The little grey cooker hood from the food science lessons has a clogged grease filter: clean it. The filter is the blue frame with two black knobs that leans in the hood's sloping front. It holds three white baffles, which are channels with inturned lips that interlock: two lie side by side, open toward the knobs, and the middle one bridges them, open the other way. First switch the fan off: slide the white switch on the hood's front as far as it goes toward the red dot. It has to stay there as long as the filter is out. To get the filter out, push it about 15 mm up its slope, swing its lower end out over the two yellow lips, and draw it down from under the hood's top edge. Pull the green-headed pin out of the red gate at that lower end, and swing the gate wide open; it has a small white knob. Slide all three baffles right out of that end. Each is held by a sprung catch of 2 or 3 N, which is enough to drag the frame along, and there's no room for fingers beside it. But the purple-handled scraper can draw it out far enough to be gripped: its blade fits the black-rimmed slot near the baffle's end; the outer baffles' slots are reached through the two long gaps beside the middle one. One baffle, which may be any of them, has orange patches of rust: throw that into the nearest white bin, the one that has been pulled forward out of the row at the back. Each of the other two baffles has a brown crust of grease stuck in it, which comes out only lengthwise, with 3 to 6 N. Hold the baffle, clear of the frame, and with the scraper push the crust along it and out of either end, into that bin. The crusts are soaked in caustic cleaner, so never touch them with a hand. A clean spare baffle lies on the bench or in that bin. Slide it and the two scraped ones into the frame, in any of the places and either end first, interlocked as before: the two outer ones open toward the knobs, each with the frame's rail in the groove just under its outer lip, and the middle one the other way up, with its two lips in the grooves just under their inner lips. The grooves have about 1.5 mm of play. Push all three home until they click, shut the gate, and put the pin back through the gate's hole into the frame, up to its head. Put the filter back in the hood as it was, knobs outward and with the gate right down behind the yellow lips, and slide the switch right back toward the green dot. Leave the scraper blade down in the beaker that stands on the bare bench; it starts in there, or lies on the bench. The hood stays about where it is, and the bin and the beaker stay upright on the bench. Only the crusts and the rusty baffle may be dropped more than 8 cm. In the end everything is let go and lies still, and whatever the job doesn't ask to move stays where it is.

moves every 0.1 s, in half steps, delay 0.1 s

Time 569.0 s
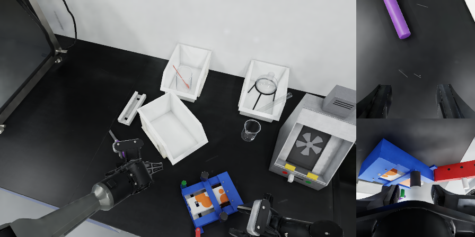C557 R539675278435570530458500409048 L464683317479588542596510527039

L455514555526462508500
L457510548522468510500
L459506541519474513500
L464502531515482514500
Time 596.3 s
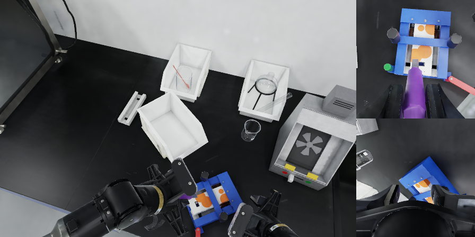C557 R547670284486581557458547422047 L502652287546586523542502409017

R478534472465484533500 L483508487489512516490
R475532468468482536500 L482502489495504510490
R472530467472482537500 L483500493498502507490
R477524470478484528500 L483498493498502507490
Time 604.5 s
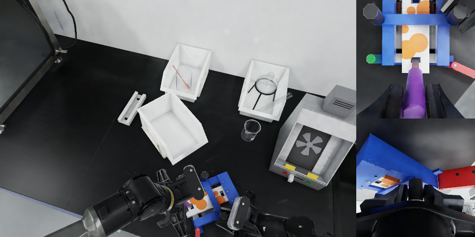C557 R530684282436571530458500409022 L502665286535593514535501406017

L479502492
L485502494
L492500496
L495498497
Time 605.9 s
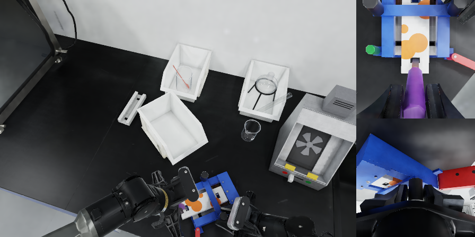C557 R530684282436571530458500409022 L499666285534593512535500406017

L454532484489498535490
L435532475493498530490
L423524466501500521490
L416516463503500514490
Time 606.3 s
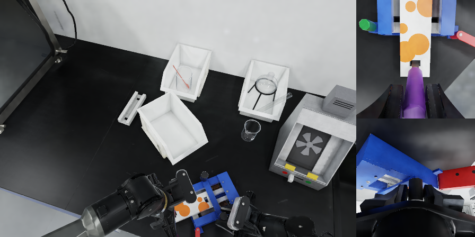C557 R530684282436571530458500409022 L490670282519598507536500407017

L416510463506500511490
L419510466507500508490
L417514466510500511490
L415520465511500513490
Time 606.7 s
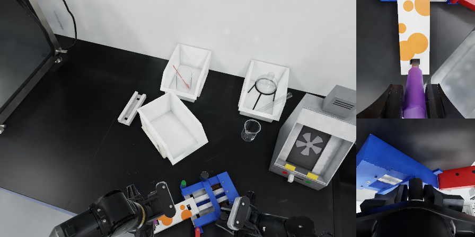C557 R530684282436571530458500409022 L478669275518598511536503407017

L413524472511502515490
L413526480512506517490
L415524505513514515490
L414524527511520515490
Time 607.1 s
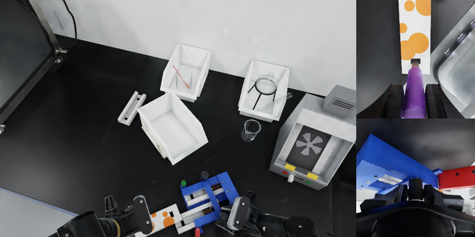C557 R530684282436571530458500409022 L465669270516597517534511407017

L415524541511528515490
L416524545509532516490
L423524542509536514490
L435522540507538508490
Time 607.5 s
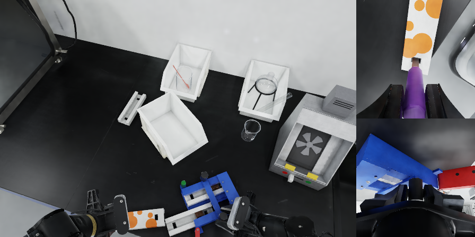C557 R530684282436571530458500409022 L453670276515597521521518404017

L447518539506538504490
L454516534506534504490
L470516525503526503490
L482486510504514501490
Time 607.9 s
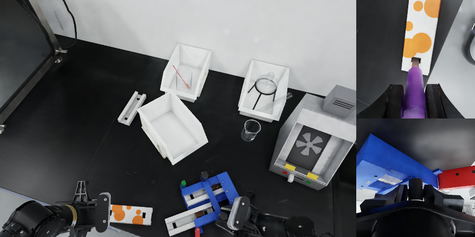C557 R530684282436571530458500409022 L443671282518596523500523403017

L489458499506506498490
L494464496
L497484499
L501504504494500502490
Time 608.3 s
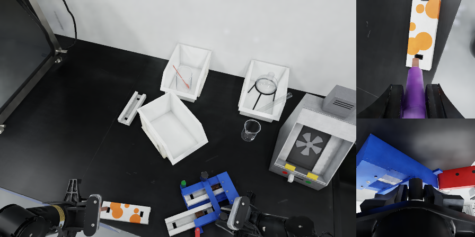C557 R530684282436571530458500409022 L441665281521594527498528404017

L504510505492500503490
L504510507494500502490
L504510507494498502490
L504512505494498502490
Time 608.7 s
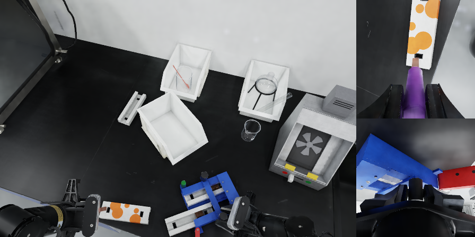C557 R530684282436571530458500409022 L441664281521594527497528404017

L503508503
L503504503
L501504502
hold
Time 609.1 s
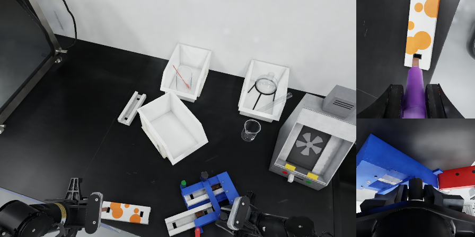C557 R530684282436571530458500409022 L441666282520595524498525403017

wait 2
L518478509499496496490
L535456518497492492490
L557452525496488489490
L568462528494486487490
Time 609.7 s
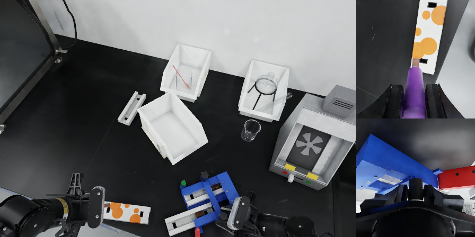C557 R530684282436571530458500409022 L445661285521594525502526403017

L573474529492486488490
L576478525491486486490
L580478524493486485490
L578478520493488485490
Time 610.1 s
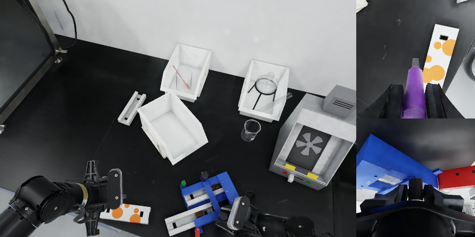C557 R530684282436571530458500409022 L457658290525594523511521403017

L582478517495488485490
L585478516495488485490
L583478515495488485490
L586478511495486485490
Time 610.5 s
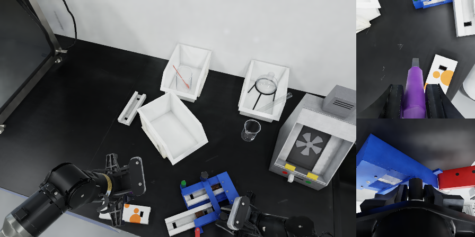C557 R530684282436571530458500409022 L470657293529593520519515403017

L589478508496486482490
L586478505496488482490
L585478501496488482490
L577476498497490484490
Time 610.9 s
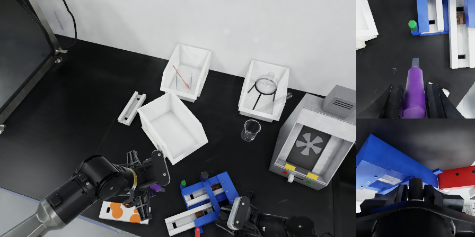C557 R530684282436571530458500409022 L484657295533593518528508404017

L568474496499490484490
L558472496499492485490
L539470497502496487490
L530474496504498488490
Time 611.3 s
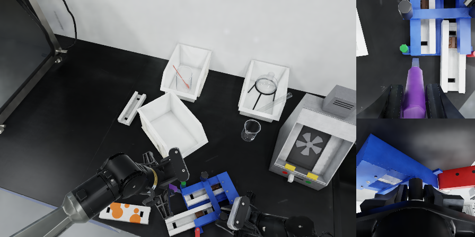C557 R530684282436571530458500409022 L495659295535592515534503406017

L526476496504498488490
L526476496505498490490
L524474496505498490490
L522474497507500489490
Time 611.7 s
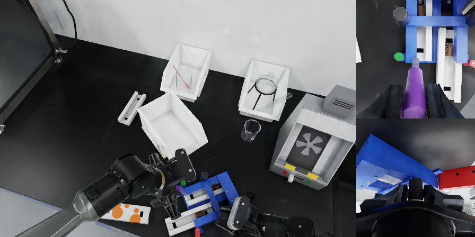C557 R530684282436571530458500409022 L499661295535592514535501407017

L518472498506500487490
L518472498506500487490
L516470497507500489490
L514466497507500489490
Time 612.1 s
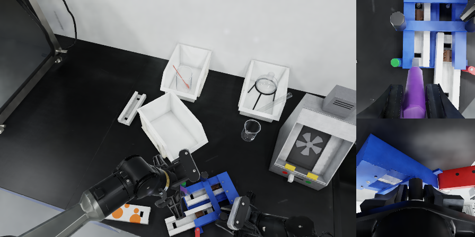C557 R530684282436571530458500409022 L501662295536592514536500407017

L509464497507500489490
L506460498509500491490
L504460499509502491490
L504460499509502491490
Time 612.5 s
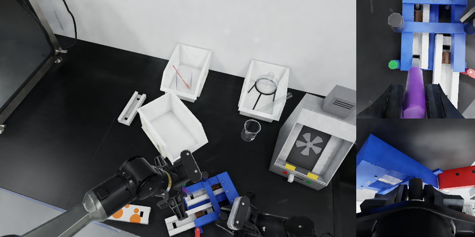C557 R530684282436571530458500409022 L501663294537592514537499407017

L502460499509502491490
L502464499508502491490
L502472499506502494490
L500486500
